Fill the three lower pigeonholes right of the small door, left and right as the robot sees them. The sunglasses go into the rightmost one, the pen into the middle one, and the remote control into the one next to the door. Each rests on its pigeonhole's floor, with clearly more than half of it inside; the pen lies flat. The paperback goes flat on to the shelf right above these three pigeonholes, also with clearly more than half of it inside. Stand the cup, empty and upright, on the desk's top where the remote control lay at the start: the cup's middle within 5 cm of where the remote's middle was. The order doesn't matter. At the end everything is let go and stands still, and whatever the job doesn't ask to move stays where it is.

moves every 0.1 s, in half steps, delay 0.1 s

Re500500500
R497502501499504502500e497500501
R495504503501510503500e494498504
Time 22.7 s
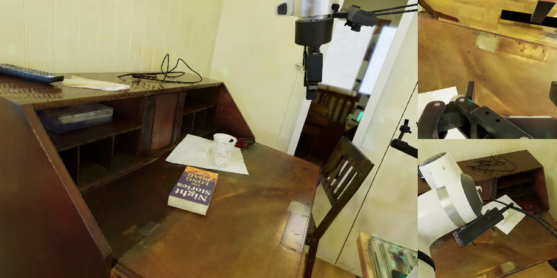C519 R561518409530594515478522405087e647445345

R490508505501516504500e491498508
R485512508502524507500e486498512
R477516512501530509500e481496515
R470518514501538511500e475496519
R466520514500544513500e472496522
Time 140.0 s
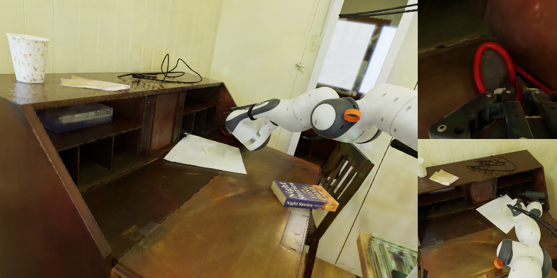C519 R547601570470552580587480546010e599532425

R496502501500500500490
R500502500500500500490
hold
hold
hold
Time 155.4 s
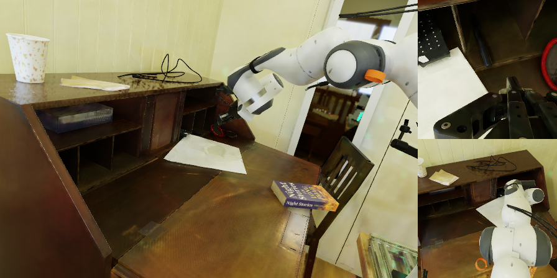C519 R523585540450574545567500574000e589495412

R501500509
R500500506
R498500506
R496500505
R496500505
R486520506504498506500
R472540508509496511500
R461560511514496515500
R457574516519496519500
R461570523518498516500
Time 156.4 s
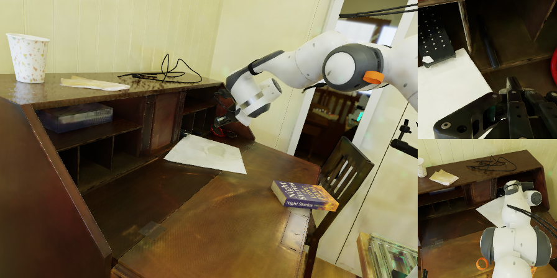C519 R518591539445570546565501576000e589499414

R466560527517498514500
R470540534513500511500
R469528536510502507500
R469514536508504507500
R466506533507504504500
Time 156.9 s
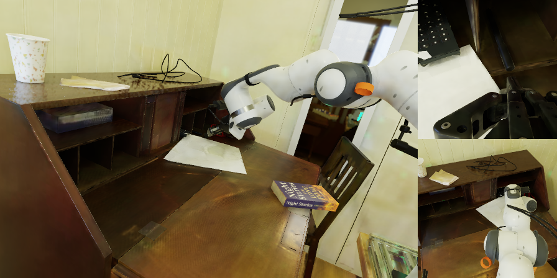C519 R513600541441565548563501577000e589509417

R466504529505504504500
R466504527
R467506525
R467508525
R469510524
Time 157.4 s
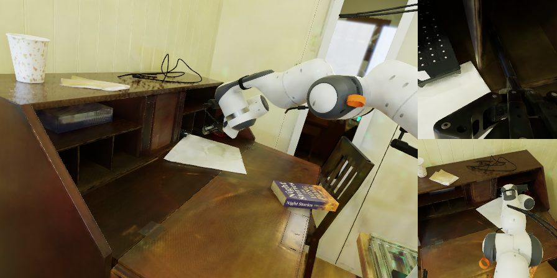C519 R507599544441563550564500577000e587517417

R469510524
R479510519
R487508515
R504496508
R516482501
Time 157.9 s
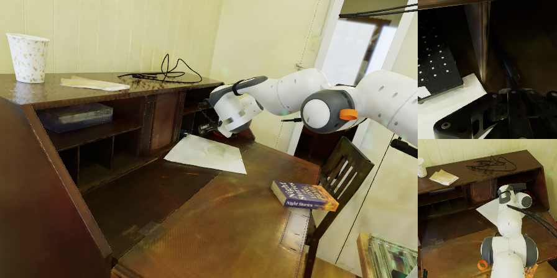C519 R503599546441563550565499576000e586522417

R535468496498500499500
R549458491497500497500
R567450480494500494500
R577446470490498493500
R584448462487498489500
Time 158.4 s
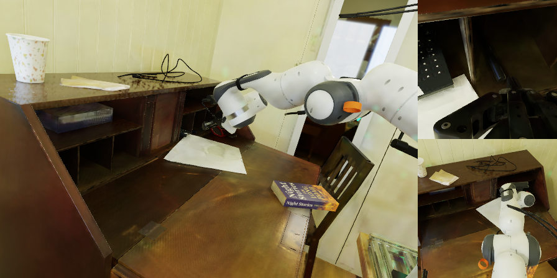C519 R509593547443564551566498575000e587515417

R586450454485496489500
R576462453487496489500
R563472453487496489500
R543488457490496493500
R527498462491496495500
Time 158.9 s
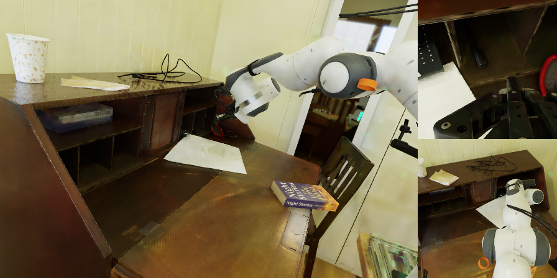C519 R521585545446569548565499576000e590500415

R516504469493498496500
R510506474495498496500
R509506480
R508502482
R507500485
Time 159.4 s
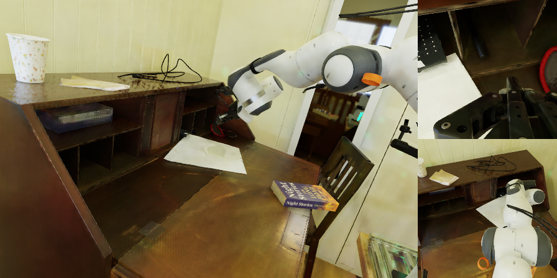C519 R522586542447571546565499576000e590496414

R505496491
R502496494
hold
hold
hold
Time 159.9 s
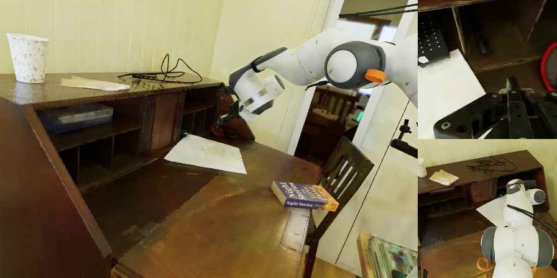C519 R523585541447572545565500576000e591494413

R499504504
R499502504
R499502504
R499502504
R499502504
R499502504
R499502504
R520498492495498496540
R542492480490496493540
R565486466482496490540
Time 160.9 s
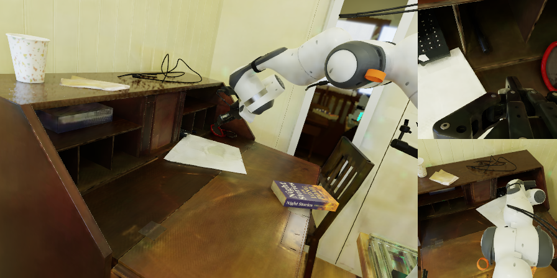C519 R525586540448574543563500577015e592492412

R582478455478496489540
R587470444476496488540
R588468436475496488540
R588470429475496488533
R586472429475496488525
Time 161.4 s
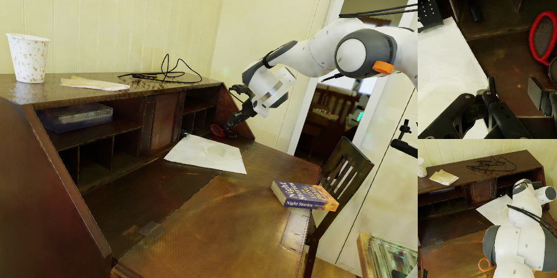C519 R540583535453583531561504579053e595485410

R583478426474496490516
R582480428474498490508
R580484427474498490500
R578486426473500491500
R574488425475500492500
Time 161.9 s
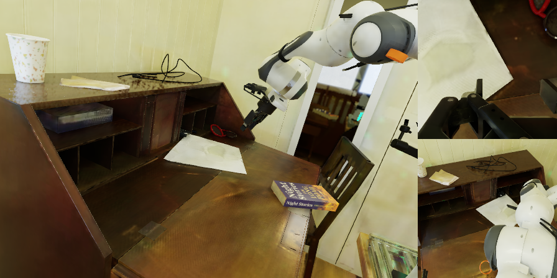C519 R557581525460590516560512579070e600476407

R572492427475500492500
R570494426475500494500
R569496428475502494500e535464482
R569498428474502496500
R569500430476504496500
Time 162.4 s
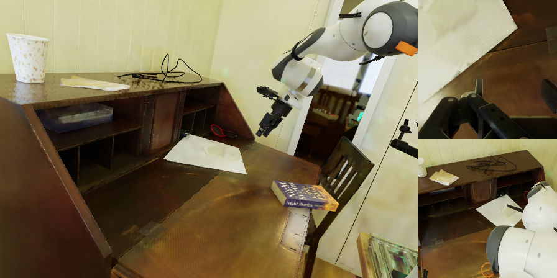C519 R572582513467594501561521576070e604471404

R565500428475504498500
R564502430475504498500
R561504429475504498500
R560504431475506498500
R560506431475506498500
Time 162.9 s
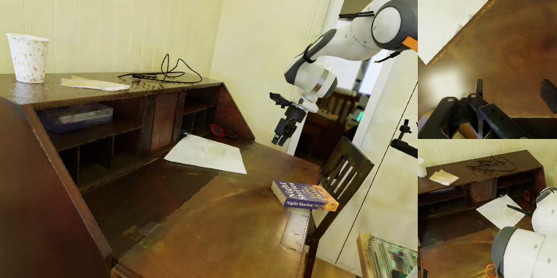C519 R588585499470594484564532569070e609468404

R558506430475506498500
R558506430475506500500
R556506430477506501500
R554506429476508503500
R555504427476508503500
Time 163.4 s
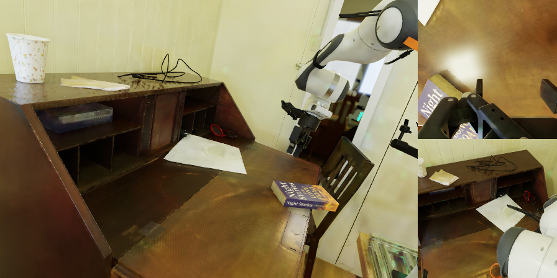C519 R600589488471591470567541561070e612467404

R551504426474508502500
R550504428473508504500
R547504427473510504500
R546506429473510506500
R547508427473510506500
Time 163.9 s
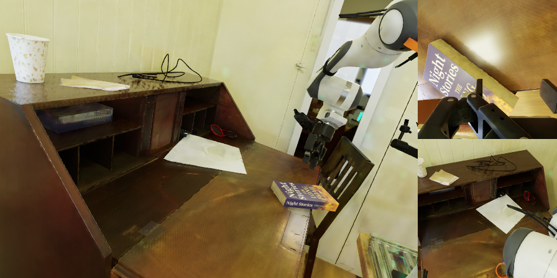C519 R611591473469584455570552548070e615467406

R545510426472510508500e532502512
R544514428472512508500e532506517
R542516429472512510500
R538518428472514514500
R533518429472514516500
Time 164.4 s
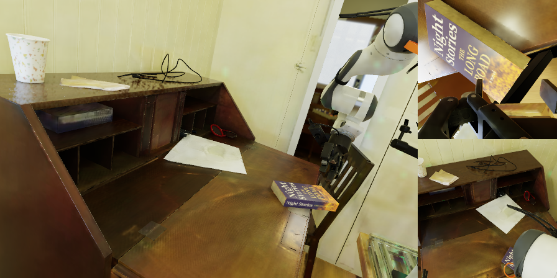C519 R622592457461572442572563530070e620468408

R531520428472516522500
R529522429472518527500
R520524437474524534500
R512524443476528541500
R504524461483532547500
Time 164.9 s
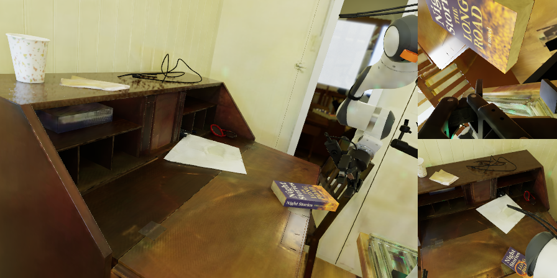C519 R630595440444551435564576503070e628474414

R500524475489534549500
R496522494497536549500
R493518510504536552500
R491514529511536550500
R492512544518536550500
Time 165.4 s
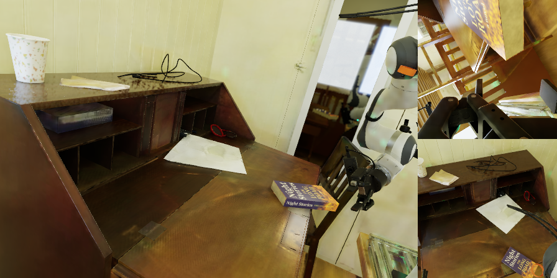C519 R632597434422530446543589487070e638482420

R494510557523536547500
R494510563525536546500
R496508566526536544500
R497508562525532540500
R496510558525528533500
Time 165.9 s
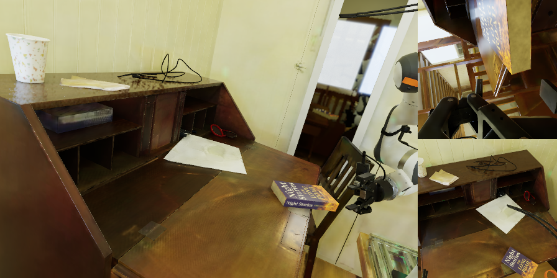C519 R632597441407513467517598489070e649489423

R497510547520518523500
R496508545519516521500
R494506544519516521500
R495504547518520523500
R499506544519520521500
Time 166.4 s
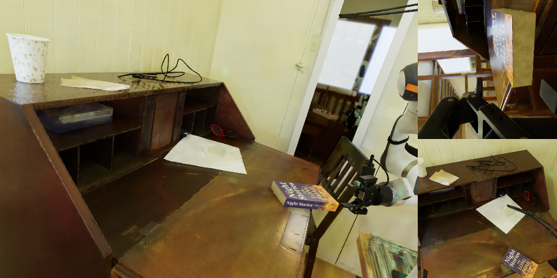C519 R631597445403503476505600495070e654494424

R502508540517518520500
R502508534514514515500
R501508530513510511500
R497506528512508508500
R495504528511506506500
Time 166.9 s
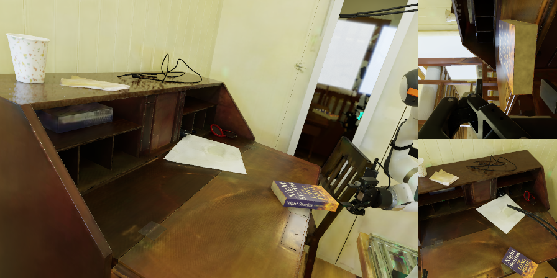C519 R632598446402498481498600498070e657497425

R496504526511506506500
R500506521507506504500
R503506511505504504500
R503504505
hold
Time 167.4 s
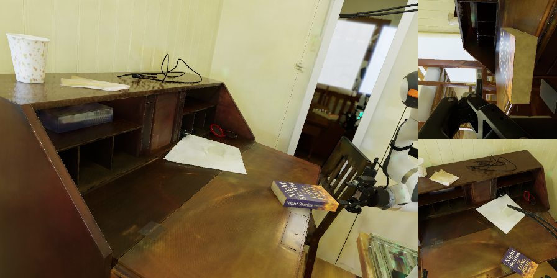C519 R631599450401496484496600502070e658498425

hold
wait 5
R481510494
R464520488
R446530485
R433538479
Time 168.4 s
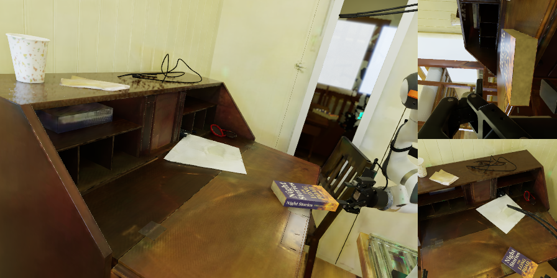C519 R628599449402494484493600502070e657499426

R430538477
R429532479500502494500
R438524482500502494500
R446518485501502492500
R458512487501502492500
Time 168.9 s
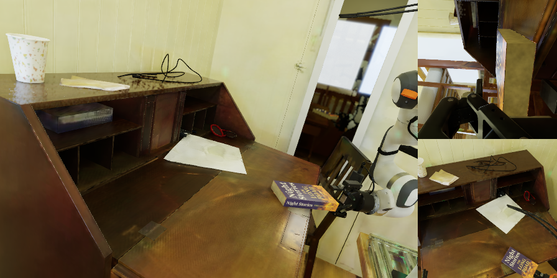C519 R616603447402493483493600501070e653500427

R466508487502504492500
R478504489502504492500
R488502492502504492500
R494502494502502492460
R496502494502502492460
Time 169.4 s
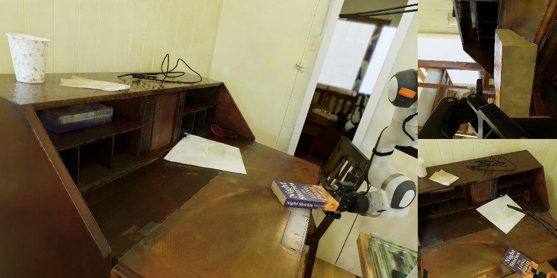C519 R613604446402493484492600501067e651499427

R496502494502502492460
R496502494501502492460
R496500494501502492460
R495500496502502494460
R495502496501500496466
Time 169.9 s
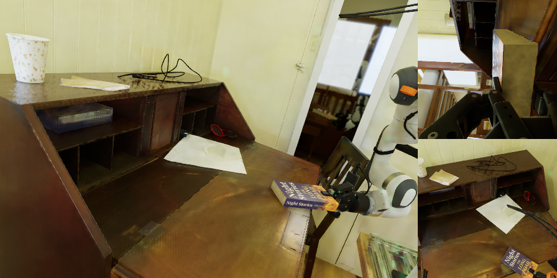C519 R613604446401496485495600502034e651498427

R495504496501500498466
R496504499500500500466
R498504499
hold
hold
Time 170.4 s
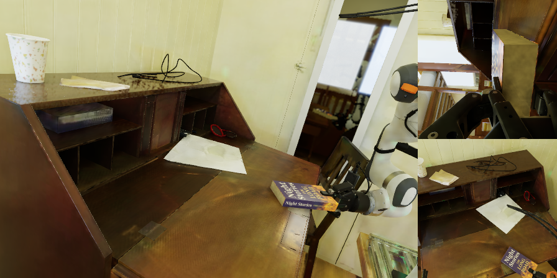C519 R612603446401497485497600502034e650494426

hold
R499486502
R499470502
R495448509500502500490
R491426516500506500490
R488408524499510502490
R488398525497512501490
R491408520496510501490
R495420515494510500490
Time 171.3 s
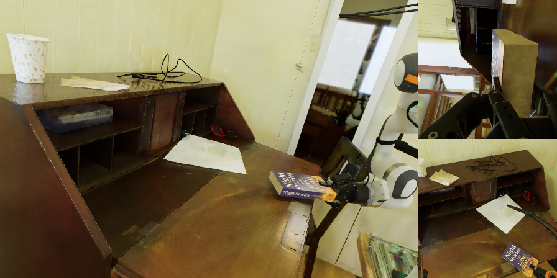C519 R609594449401497488497600506034e648488423

R498444508493508502490e505454470
R501460504491506501490e507470479
R504472501492504504490
R503476503492504504490
R504476506492502504490
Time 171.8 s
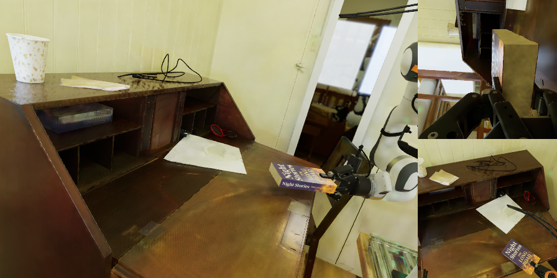C519 R609590450400499490498600505034e648482420

R504476508492502504490
R506476508494502504490
R504478506496502505490
R504482501
R503488499
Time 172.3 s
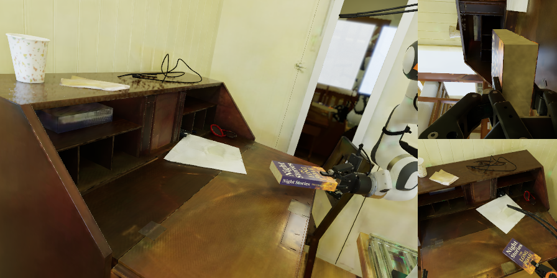C519 R609587451400498492498600502033e648481419

R501494498
hold
hold
hold
R501504498
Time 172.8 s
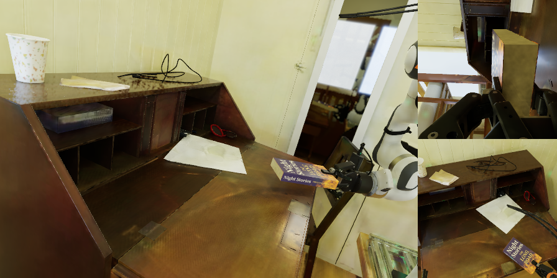C519 R609586451400496493496600502033e649481419

R501504498
R501504498
R501504498
R501504498
R501504498
R495504522499506497490
R491502548499512496490
R484502575499520491490
R479502590497524489490
R477504598497526484490
R474500601495526484490
R474498601495528484490
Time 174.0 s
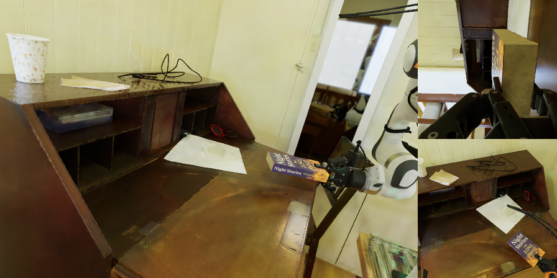C519 R606586465400499507499600500033e647480418

R476496601495528484490
R476496600495528484490
R477496598495528484490
R479496598495528484490
R479496598495530484490
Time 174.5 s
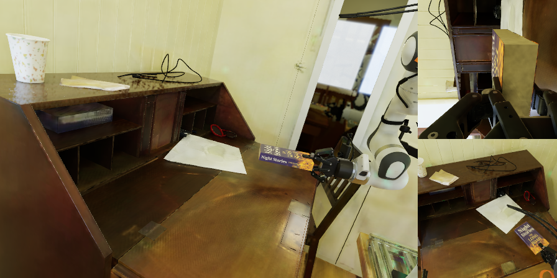C519 R602586483403505524505600497033e643477417

R479496598495530484490
R481496599495530484490
R481496599495530484490
R480494601494530486490
R480494601494530486490
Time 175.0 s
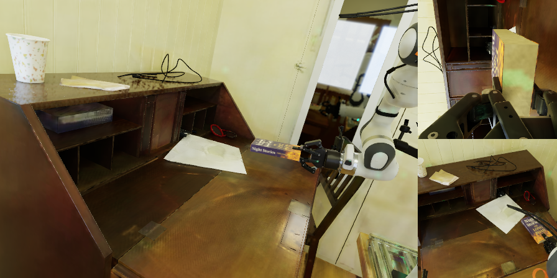C519 R598585501410512541510599494033e638475416

R482496601494530486490
R482496601494530486490
R485496594494528487490
R489496574495522488490
R492498563495518490490
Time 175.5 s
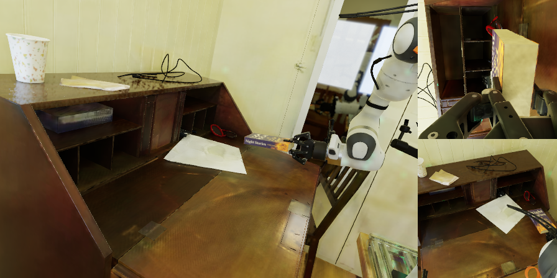C519 R594584517418518555514598489033e633474415

R497500556495518490490
R498500552495518490490
R497502547497516491490
R495502541496512492490e496500501
R497504530496510492490
